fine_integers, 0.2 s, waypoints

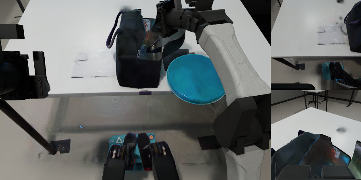R 605 -93 188, 69 60 -40, 64 -77 -4, 0. L 345 244 217, 74 -1 -67, -2 -100 -1, 74. Camera 47 5 611, 58 -4 -81, -5 -100 1
60526,-9295,18774,-22087,-7658,-14158,0,34510,24449,21687,-28715,361,-12705,7384

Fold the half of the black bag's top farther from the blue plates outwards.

61015,-6742,18391,-21112,-8541,-14387,0,34506,24447,21672,-28719,361,-12697,7384
